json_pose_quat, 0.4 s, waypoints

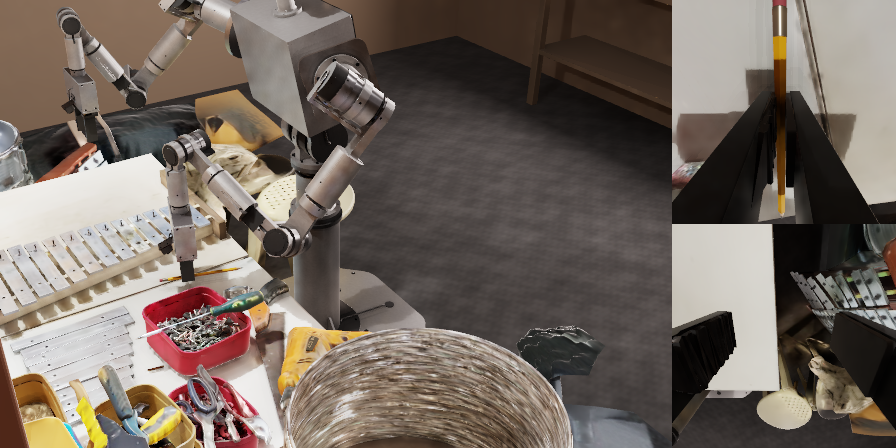R 345 -452 113, 1 0 -100, 0 -100 0, 72. L 336 199 20, 0 1 -100, -29 -96 -1, 6. Camera 860 1678 1080, -45 -73 -52, -85 53 0
{"right": {"position": [0.345, -0.452, 0.113], "rotation": [0.001, 1.000, 0.000, 0.007], "gripper": 0.072}, "left": {"position": [0.336, 0.199, 0.020], "rotation": [0.004, -0.989, 0.146, 0.001], "gripper": 0.006}}

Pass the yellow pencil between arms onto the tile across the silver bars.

{"right": {"position": [0.347, -0.453, 0.115], "rotation": [0.000, 1.000, 0.001, 0.008]}, "left": {"position": [0.337, 0.198, 0.068], "rotation": [0.003, -0.989, 0.146, -0.001], "gripper": 0.003}}
